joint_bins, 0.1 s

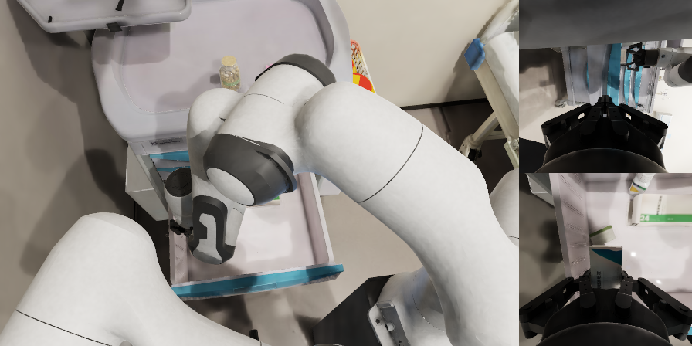R joints 50 71 1 -105 -18 177 25, 307 178 -268, 1 2 -100, -3 -100 -2, 49. L joints -117 98 -12 -96 66 96 27, 15 60 -301, 98 0 -19, 19 0 98, 1. Camera -70 58 769, 46 -6 -88, -13 -99 0

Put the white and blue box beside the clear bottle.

128 128 128 128 128 127 128 147 128 128 128 128 128 128 128 0
